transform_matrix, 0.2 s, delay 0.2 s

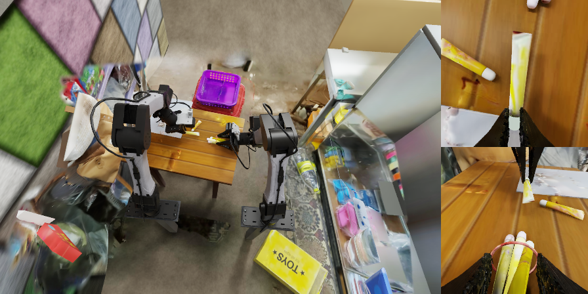R 334 -10 14, 1 97 -25, 100 -1 -1, 41. L 356 158 30, 1 -41 -91, -100 -4 0, 11. Camera -189 -34 949, 46 1 -89, 8 -100 2
right matrix: 0.010 1.000 0.007 0.334 0.247 -0.009 0.969 -0.010 0.969 -0.008 -0.247 0.014; gripper: 0.041
left matrix: 0.036 -0.999 0.013 0.356 -0.912 -0.038 -0.407 0.158 0.408 0.003 -0.913 0.030; gripper: 0.011

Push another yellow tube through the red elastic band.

right matrix: 0.010 1.000 0.007 0.334 0.248 -0.009 0.969 -0.010 0.969 -0.008 -0.248 0.014; gripper: 0.034
left matrix: -0.130 -0.988 -0.077 0.350 -0.893 0.151 -0.423 0.141 0.430 0.014 -0.903 0.028; gripper: 0.000
